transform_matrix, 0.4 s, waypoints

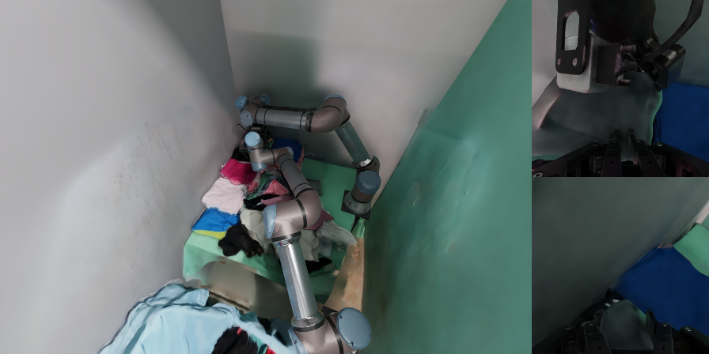R 635 -552 173, -44 -27 -86, -74 66 17, 55. L 649 -427 168, 15 -64 -76, -96 -29 5, 12. Camera 233 546 1101, 24 -61 -75, -93 -36 0
right matrix: -0.515 -0.736 -0.439 0.635 -0.705 0.655 -0.272 -0.552 0.488 0.169 -0.856 0.173; gripper: 0.055
left matrix: 0.250 -0.956 0.153 0.649 -0.715 -0.289 -0.637 -0.427 0.653 0.050 -0.755 0.168; gripper: 0.012

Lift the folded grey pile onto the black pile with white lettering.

right matrix: -0.522 -0.732 -0.439 0.658 -0.706 0.659 -0.260 -0.550 0.480 0.174 -0.860 0.118; gripper: 0.021
left matrix: 0.243 -0.959 0.147 0.671 -0.716 -0.279 -0.640 -0.429 0.655 0.050 -0.754 0.116
